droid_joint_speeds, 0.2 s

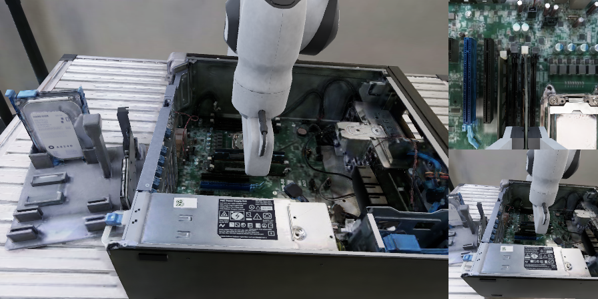R joints 21 14 4 -161 -13 175 140, 319 172 63, 1 0 -100, -84 -54 -1, 3. Camera 697 333 458, -62 -36 -70, -55 83 6

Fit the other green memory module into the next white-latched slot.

[0.02, 0.04, -0.03, 0.01, -0.01, 0.03, 0.00, 1.00]
